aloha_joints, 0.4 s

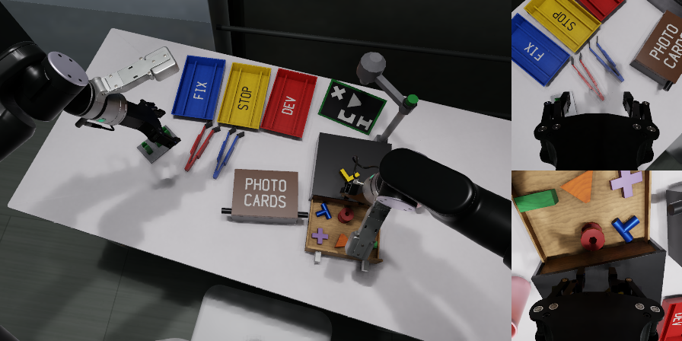R joints 109 39 -128 -99 -17 -21 43, 434 -175 90, 17 7 -98, 12 99 9, 28. L joints -91 73 84 -108 -61 68 -31, 446 257 216, 33 -33 -88, -71 -70 -1, 67. Camera 151 -11 855, 36 9 -93, 24 -97 0
[-1.592, 1.275, 1.458, -1.888, -1.062, 1.187, -0.542, 1.00, 1.896, 0.676, -2.233, -1.732, -0.291, -0.369, 0.750, 0.42]

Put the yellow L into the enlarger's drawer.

[-1.592, 1.275, 1.458, -1.888, -1.062, 1.187, -0.542, 1.00, 1.851, 0.577, -2.171, -1.543, -0.731, -0.770, 0.436, 0.42]
